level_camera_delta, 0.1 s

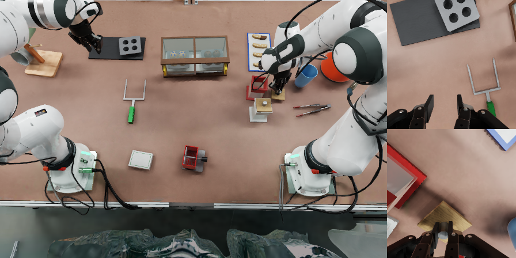R 417 995 577, 19 94 -27, 79 2 62, 18. L -434 793 666, 0 100 0, 97 0 -26, 41. Camera 1034, -1 93 36, 100 1 0

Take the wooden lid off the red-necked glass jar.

R504506514500499497482 L500500500500500500499
